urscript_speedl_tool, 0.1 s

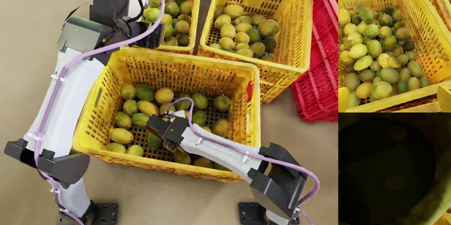R 68 709 180, 25 92 30, 93 -32 20, 59. L -74 420 429, 28 61 74, 94 0 -35, 86. Camera 753, 0 93 36, 100 0 0

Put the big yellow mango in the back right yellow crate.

speedl(in_tool([0.000, 0.000, 0.000, 0.00, 0.00, 0.00]), a=5) # right
rq_move(101) # right
speedl(in_tool([0.007, 0.004, -0.003, 0.00, 0.02, -0.02]), a=5) # left
rq_move(16) # left
